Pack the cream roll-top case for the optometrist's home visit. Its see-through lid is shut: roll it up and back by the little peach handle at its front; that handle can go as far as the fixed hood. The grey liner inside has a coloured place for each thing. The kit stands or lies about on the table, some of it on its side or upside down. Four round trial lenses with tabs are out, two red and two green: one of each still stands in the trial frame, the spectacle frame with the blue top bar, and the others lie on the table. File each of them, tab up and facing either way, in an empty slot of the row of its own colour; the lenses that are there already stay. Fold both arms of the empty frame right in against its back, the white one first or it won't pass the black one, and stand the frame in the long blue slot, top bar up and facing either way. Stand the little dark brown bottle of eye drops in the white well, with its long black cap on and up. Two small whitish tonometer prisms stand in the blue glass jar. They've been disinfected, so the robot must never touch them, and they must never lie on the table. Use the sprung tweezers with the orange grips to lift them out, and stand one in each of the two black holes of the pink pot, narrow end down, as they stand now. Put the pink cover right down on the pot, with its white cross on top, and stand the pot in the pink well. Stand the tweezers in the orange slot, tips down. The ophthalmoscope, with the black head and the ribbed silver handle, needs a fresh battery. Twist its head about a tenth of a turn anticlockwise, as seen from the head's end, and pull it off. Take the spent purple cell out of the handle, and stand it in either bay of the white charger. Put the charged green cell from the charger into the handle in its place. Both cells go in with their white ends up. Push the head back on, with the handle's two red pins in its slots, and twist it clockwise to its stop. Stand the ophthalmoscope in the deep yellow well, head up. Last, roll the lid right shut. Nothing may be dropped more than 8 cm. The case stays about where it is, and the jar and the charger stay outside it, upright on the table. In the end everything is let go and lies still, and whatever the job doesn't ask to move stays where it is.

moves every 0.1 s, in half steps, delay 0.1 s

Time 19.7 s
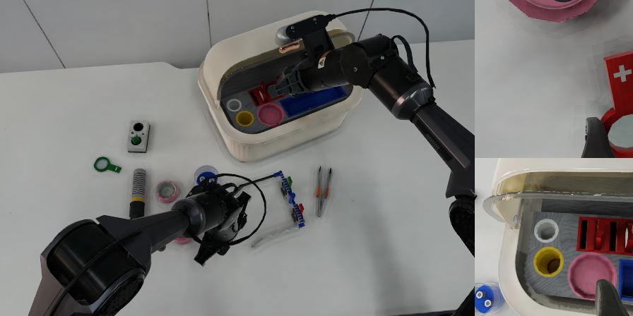C564 R521665368458583538582516555026 L493718307504600504556495583038

R484586372452472509507 L542474544544542474500
R480580374454474510500 L543470551555550469500
R480570386458476508500 L538468542561556472500
R478560396463478507500 L534466533564558475500
R480548414469482506500 L531466525568556479500
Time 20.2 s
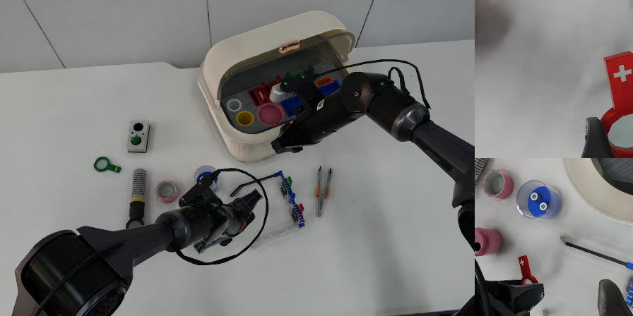C564 R519682342451587501571538559024 L500713314527592529574461555038

R480540428473486504500 L528466518569556482500
R486528456481492503500 L536466515571554486500
R491518475488494502500 L543464512572554488500
R494510487494496501500 L550466517568546489500
R495508491 L550472517562538489500
